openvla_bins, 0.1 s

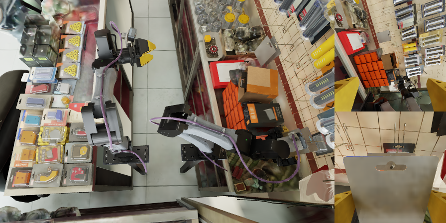R 467 121 783, 92 -9 39, 23 92 -32, 88. L -62 -232 814, 97 -19 17, 15 -11 -98, 93. Camera 994, 3 -35 -94

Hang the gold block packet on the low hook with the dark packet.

129 128 129 128 128 128 212 128 128 128 128 128 128 255
